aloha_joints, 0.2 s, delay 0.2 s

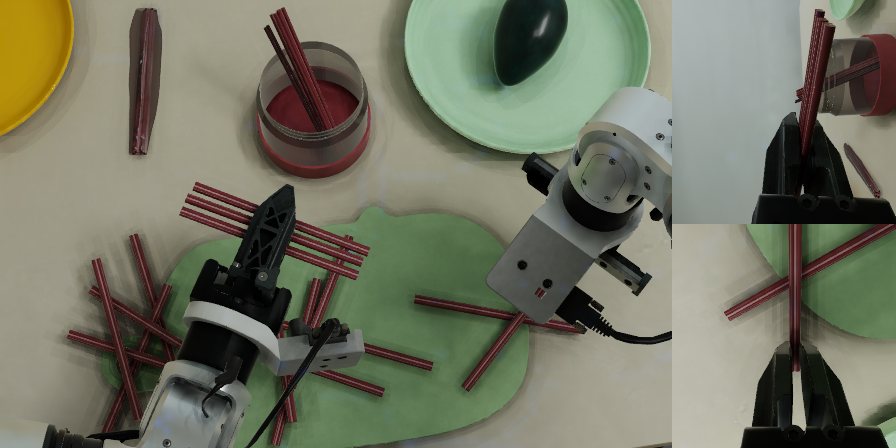R joints -75 -49 99 49 13 -46 70, 300 -171 22, -14 12 -98, 64 77 0, 5. L joints -46 38 -94 -29 31 74 20, 323 28 102, 93 -36 -1, 3 12 -99, 3. Camera 26 -20 833, 36 2 -93, 0 -100 -2
[-0.796, 0.671, -1.634, -0.501, 0.538, 1.290, 0.355, 0.03, -1.317, -0.849, 1.722, 0.854, 0.233, -0.807, 1.227, 0.06]

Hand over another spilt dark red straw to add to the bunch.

[-0.796, 0.671, -1.634, -0.501, 0.538, 1.290, 0.355, 0.00, -1.519, -0.888, 1.731, 0.519, 0.335, -0.308, 1.353, 0.00]
